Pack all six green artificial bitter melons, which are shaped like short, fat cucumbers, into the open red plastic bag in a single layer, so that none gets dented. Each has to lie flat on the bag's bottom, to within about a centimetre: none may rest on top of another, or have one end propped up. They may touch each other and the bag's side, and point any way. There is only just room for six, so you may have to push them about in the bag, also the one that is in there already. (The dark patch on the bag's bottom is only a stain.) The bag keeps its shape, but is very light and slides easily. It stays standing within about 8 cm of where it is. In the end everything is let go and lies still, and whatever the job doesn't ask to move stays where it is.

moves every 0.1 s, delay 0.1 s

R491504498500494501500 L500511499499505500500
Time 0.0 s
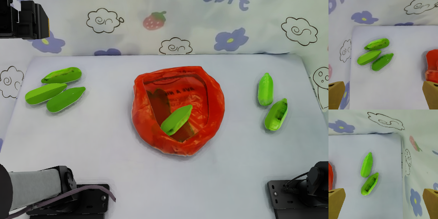C562 R605584341501587549600499500094 L430584338498586550600500504094

R482509495499488501500 L501522497498511499500
R472512494500481501500 L502533497498517499500
R466509493502477501500 L502534497499522500500
R464507491503474501500 L504533497500525500500
R463507491503473501500 L505533497501526500500
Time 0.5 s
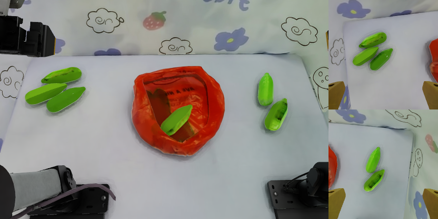C562 R597590339490589545598501520094 L430598337508589544599498487094

R463508492503473502500 L504535499500526500500
R463508492503473502500 L504537500499526500500
R473503493503480502500 L503525501500520500500
R472503493503479501495 L503528500499520499500
R469505492503478501495 L502531500500521499500
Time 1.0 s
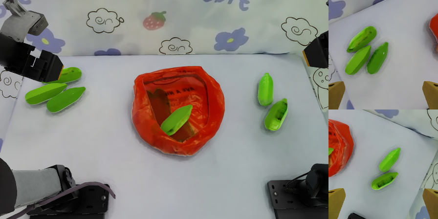C562 R585595337477589540588502547092 L431611337519591538592497460094

R464511492501474502500 L502538499499524500500
R464514492500473502500 L503541498499525500500
R463513493500473502500 L503540498499526501500
R462514493500472502500 L502539498500526501500
R463514493499472502500 L501532500501524501500
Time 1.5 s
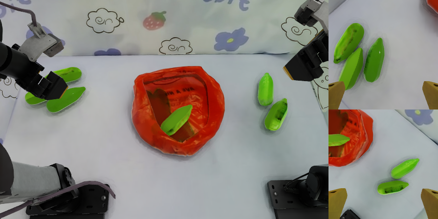C562 R572601333465589529568504573090 L431627336527592527576497435094

R464514492499472502500 L500525501502521501500
R463514492500473502495 L500514501503515501500
R463514491500473503495 L501507500503509500500
R464514490500473503500 L501503500502504499500
R464514490499472502500 L501502500
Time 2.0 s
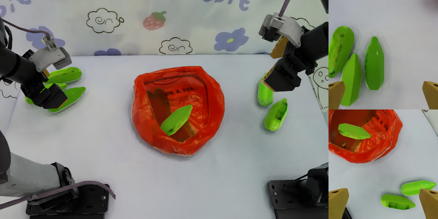C562 R559607331457589514540505591085 L431633336529593523563499422094

R462509493501472503500 L501502500
R460503497503472504500 L501502500
R460500498504473505500 L501502499
R460499498505472505500
R461503497503472504496
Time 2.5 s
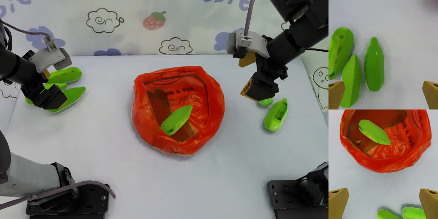C562 R548613328455589497510508599085 L431633336531592523562499422094

R462505496502472504500
R462506495502473504500
R463506494502473504500
R462505494502472504500
R462506494501472504500
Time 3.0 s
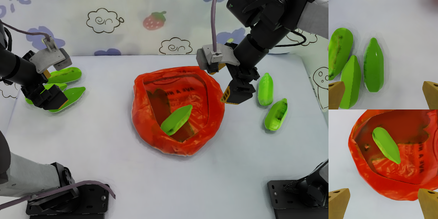C562 R533619326459589481473509596082 L431633336531592524563499422094

R462506494501473504500
R465506494501475504500
R472502496501480505500
R476500497501483505495
R479499497501485504495
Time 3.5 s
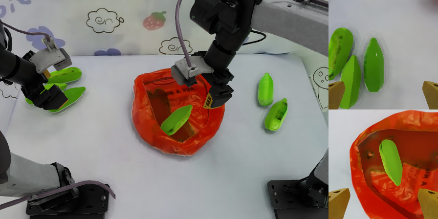C562 R524624325466589469449510585081 L431633336531592524563499422094

R479500496501486504500
R481500496501488504500
R484499497500490503500
R488497499500493503500
R488497499500492503500
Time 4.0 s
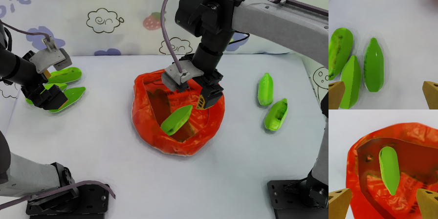C562 R519626324471589465437509577078 L431633336531592524563499422094

R487498498500492503500
R485499497501490503500
R486499497500491503500
R489497498500493503500
R492497499501496503500
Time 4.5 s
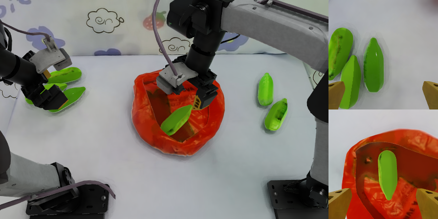C562 R516627323473589462431510571078 L431633336531592524563499422094

R493496499501497503500
R494496499500498502500
R494496499500498502500
R494496499501498503500
R495497499
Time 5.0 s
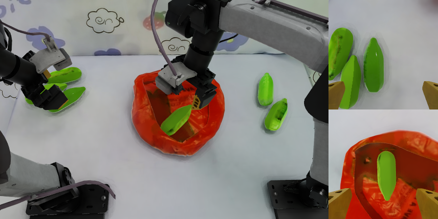C562 R516627323473589463429508570078 L431633336531592524563499422094

R497498499
R498498500
R498498500
R498499500
hold
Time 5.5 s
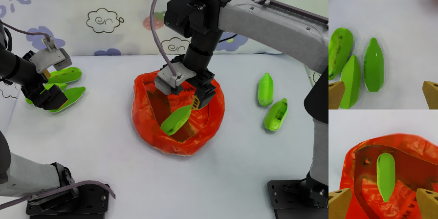C562 R515627323473588462429508570078 L431633336531592524563499422094

hold
R503514498498500498500 L499509500
R505529497496500496500 L498518500
R508532495495500495500 L499518498
R510540494494500493500 L500523498
R509543496494500493500 L499529499498499499500
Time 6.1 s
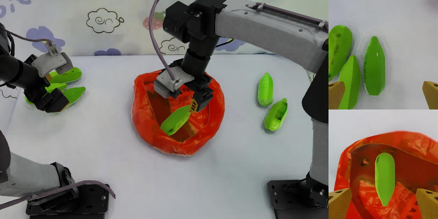C562 R515633323473588461428509569078 L431638337530592526563501422094

R511547498494501493500 L500534497
R514550500494502493500 L501535496497499499500
R515549498495502494500 L501529497
R515547496496501495500 L501525497
R516540494496501496500 L501516497
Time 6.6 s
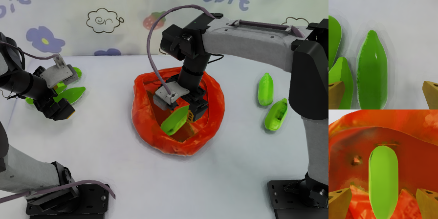C562 R515648323476588458429513569078 L430650337530592526563501423094

R516536494497501496500 L502510497
R514525495497501496500 L501507498
R513516496497501496500 L501508499
R511511497497501496461 L501511498498500499480
R511510497498501497461 L501513498498500499480
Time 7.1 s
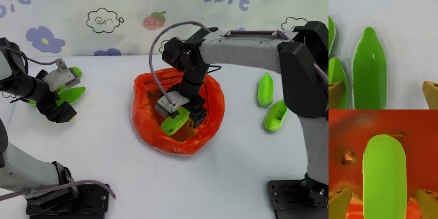C562 R516656322477587457428515568057 L430653337530592526563501423084

R510511498498502497482 L501514497498500499470
R511511497498502497493 L501513497498500499479
R509497499500506498493 L502511496497500498491
R506483500502511499493 L502508497
R505483500503518498490 L501505499
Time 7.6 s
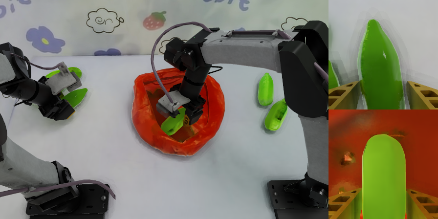C562 R516657322474586457431514571047 L430657336530592525563500423054

R503484501503524499490 L501504499
R502485502502527499490 L502504499499500499485
R503487500501529498490 L502504499499500499485
R503490499501530498490 L502504499499500499489
R503492498501530497490 L502505499499500499490
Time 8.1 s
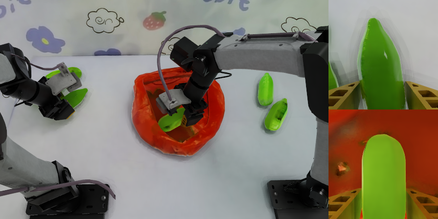C562 R515655322462587470454510588047 L430657336530592525563500423050

R503492497501528496490 L500490503501500500490
R502492497500525497490 L498476507503500501490
R502491499501523498490 L496463511505500503490
R503491501501524498490 L494449515507500504490
R502491500502526499490 L494441515508500504490
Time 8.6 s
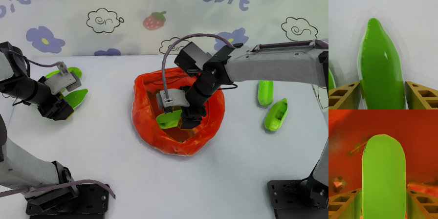C562 R514656321457588482481510598047 L431652335532592523564497423050

R503491501502522499490 L495451513507500503490
R503492500501524498490 L498459507504500502490
R503492502502526499490 L501462500501500500490
R502492502503529499490 L500469502
R503492503502531499490 L497475508506500503490
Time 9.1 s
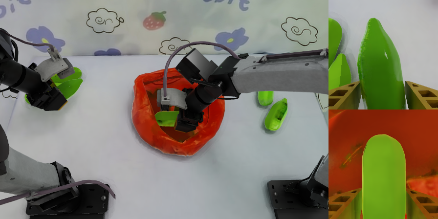C562 R512656321454589494504509600047 L431640334533592520564494423050

R503492504502532499490 L497482508506500503490
R504493505503532499490 L497484507505500502490
R504493506503532499490 L497484507505500502490
R504492507504533499490 L497484507505500503490
R506501507504533498490 L498486506504500502490
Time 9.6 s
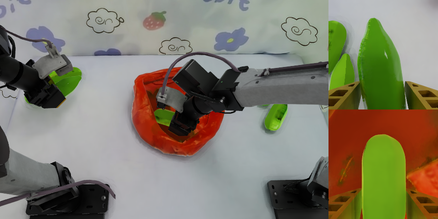C562 R510656320457590511539507592047 L431637336532592523564497423050

R508510506503532496490 L499492503
R511510506502524496490 L500497501
R513510506502517496490
R513511506502511496514
R513511504502508495509
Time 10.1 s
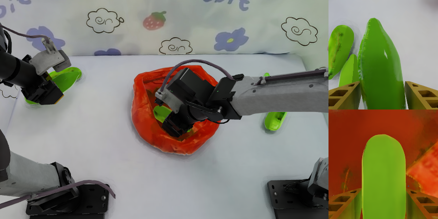C562 R508657321460589521559507581050 L430635336531592524564499423050

R509496505503506497505
R503478507504505500500
R498462509505504503500
R492455513507504506500
R491444519509504507500
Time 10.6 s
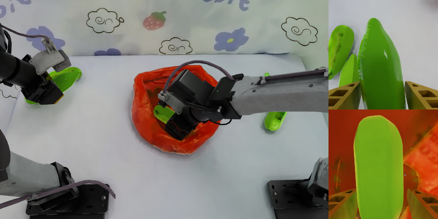C562 R511656321466592520561505579056 L430635336531592524564499423050

R498442520508504505500
R503440522508504504500
R502448521508503504500
R508448521508507504500
R516449519506511502500
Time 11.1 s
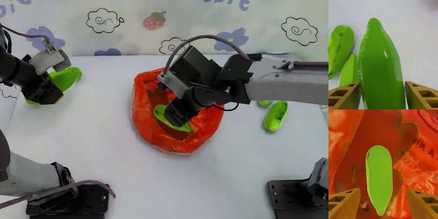C562 R511640324464591523562505578056 L430635336531592524564499423050

R520446519506514502500
R524448523507519503505 L511498495498493501490
R530454524506522503500 L521495489496486501490
R539472521504523501505 L527489487495480500490
R542485518503522499500 L525489487494476499490
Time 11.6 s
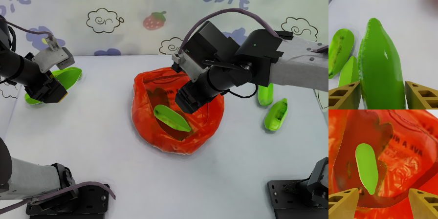C562 R521628329472592528575503566061 L436630336528592527569501428050

R536492512502518499500 L516496490494478499490
R540497510501518498500 L517496490494476500490
R543498511501519498500 L520495489494474500490
R548496514501521498505 L525488493497471500490
R548495514501521498505 L524483497500469500490
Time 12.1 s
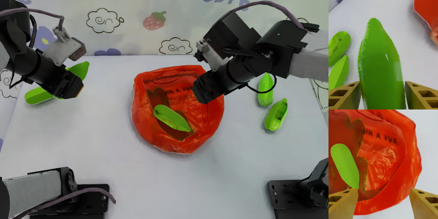C562 R534628334480593530587503549064 L446623334520592533585500447050

R536496510502516498500 L513489499499474500490
R536497510502516498500 L513491500499473501490
R541497511502517498500 L518493499499472501490
R549497513501520497505 L526497498499470502490
R550496512501521497505 L527499499500467502490
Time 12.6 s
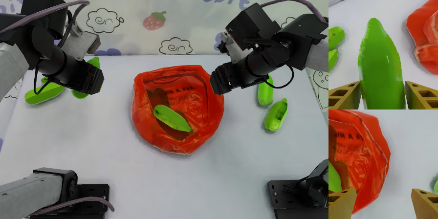C562 R548628339487594531595503531068 L459619332512593536595499470050

R549496512501521497505 L526500500500465503490
R550497511501521497500 L525501501500463503490
R550497511501521497500 L525503502501463503490
R549497510501520497500 L526503502502463504490
R547495514501520497506 L520509503503467502490
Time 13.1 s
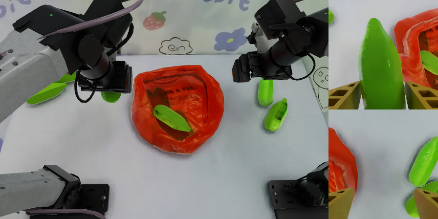C562 R564629345496595530600502506073 L474618329498594534600501503050

R544494517501519497506 L514515505505472501490
R531493514502514497500 L505514505504479501490
R527493515503513498500 L498511505503486502490
R527495513502512498500 L495510504501492504490
R529496512502512497500 L494509504501496504490
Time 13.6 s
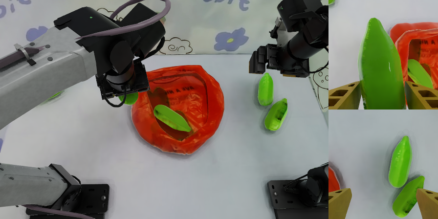C562 R577629350502596528599502488078 L479619330493593536596497526050

R523495510502510497500 L495510503501498505490
R517498509502508498500 L495510503500498505490
R514500508502507498500 L494510501499499505490
R512502507502506498500 L495508500499500504490
R511503507502506498500 L497504500
